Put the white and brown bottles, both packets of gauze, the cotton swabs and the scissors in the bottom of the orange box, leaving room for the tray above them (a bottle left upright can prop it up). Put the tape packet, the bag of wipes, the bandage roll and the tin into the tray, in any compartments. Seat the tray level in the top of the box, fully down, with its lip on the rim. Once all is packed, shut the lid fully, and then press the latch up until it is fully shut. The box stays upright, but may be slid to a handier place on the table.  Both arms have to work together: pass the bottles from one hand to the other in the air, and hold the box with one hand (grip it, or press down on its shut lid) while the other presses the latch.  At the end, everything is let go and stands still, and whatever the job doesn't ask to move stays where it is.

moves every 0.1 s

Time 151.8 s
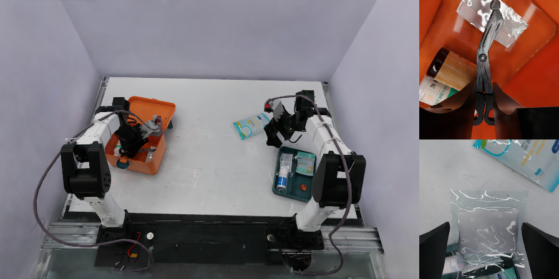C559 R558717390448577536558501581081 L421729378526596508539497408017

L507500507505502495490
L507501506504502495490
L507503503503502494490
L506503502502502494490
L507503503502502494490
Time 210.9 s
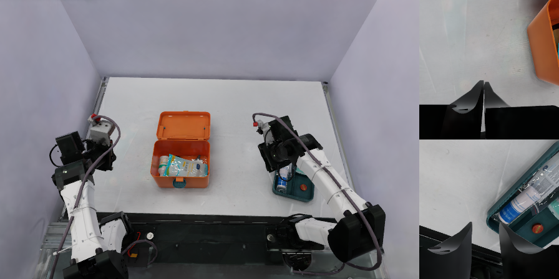C559 R554713354487592537592497539027 L412698358518566573597500477000

R546513495507530500500
R546513494508530500500
R545514495508529500500
R543513495509528500500
R530510498508520500500
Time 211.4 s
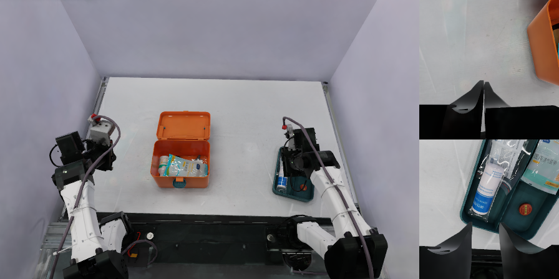C559 R571717350502589546600495505027 L412698358518566573597500477000

R526511499508520501500
R523512499509519501500
R520513499508518501500
R516515500507516501500
R510514503507513501500
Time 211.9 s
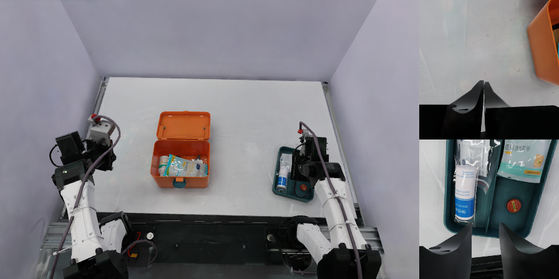C559 R578720349510586551599497486027 L412698358518566573597500477000

R508517503506512501500
R507515502506511500500
R507512503506510500500
R507511503506510500500
R508512503506510500500
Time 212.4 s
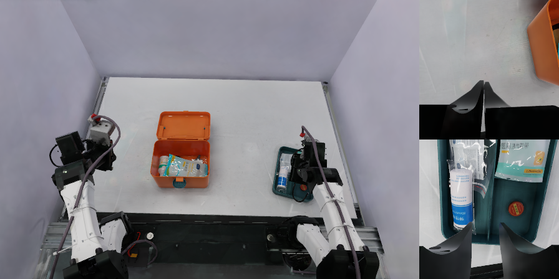C559 R579724348512584553598499480027 L412698358518566573597500477000

R507513502506510500500
R506510502505508499500
R505506503504507499500
R505504503504505499500
R505504502503505499500
